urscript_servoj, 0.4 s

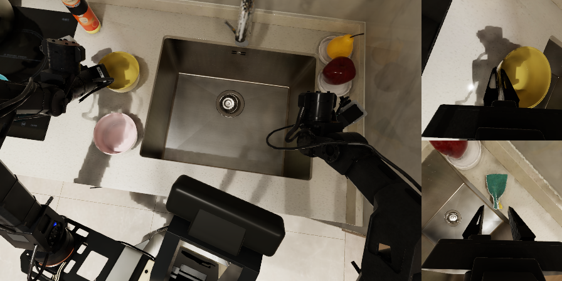R joints 31 114 -103 28 -45 49, 486 -189 68, 50 -32 -80, -54 -84 0, 47. L joints 15 89 -46 -20 -1 -29, 406 434 56, 58 21 -79, 57 -80 20, 5. Camera 231 21 677, 19 8 -98, 39 -92 0
servoj([0.5447, 1.9871, -1.7919, 0.4947, -0.7786, 0.8546]) # right
rq_move(129) # right
servoj([0.2650, 1.5596, -0.8104, -0.3438, -0.0254, -0.5000]) # left
rq_move(242) # left

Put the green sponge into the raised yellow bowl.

rq_move(131) # right
servoj([0.0647, 1.3978, -0.9439, -0.0937, -0.0192, -0.3694]) # left
rq_move(255) # left
